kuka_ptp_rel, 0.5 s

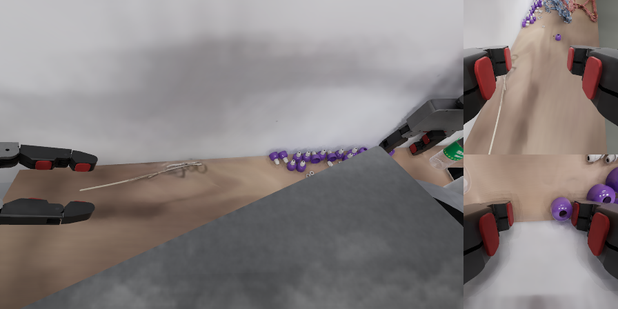R joints 97 -23 88 66 67 -80 3, 304 -863 23, 9 -4 -99, 42 91 1, 106. L joints -138 -54 117 -92 -102 96 57, 471 189 309, -13 -78 -61, -98 19 -4, 106. Torso joints 582. Base. Head -25 55. Camera 126 -28 778, 50 -22 -84, -42 -91 -1

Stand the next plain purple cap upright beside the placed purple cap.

R: PTP_REL {A1 -0.05, A2 -0.03, A3 0.17, A4 -0.88, A5 0.20, A6 0.30, A7 -0.59}
L: GRIP(105.6)
